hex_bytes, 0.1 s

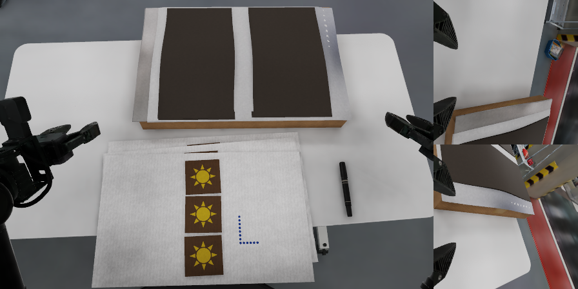R 447 735 360, -30 53 79, 91 40 8, 69. L -325 756 340, 17 69 71, 97 -24 0, 70. Camera 867, 1 93 36, 100 -1 0

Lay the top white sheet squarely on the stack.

79479F79A8288338675527B485578C79A8047A04F0
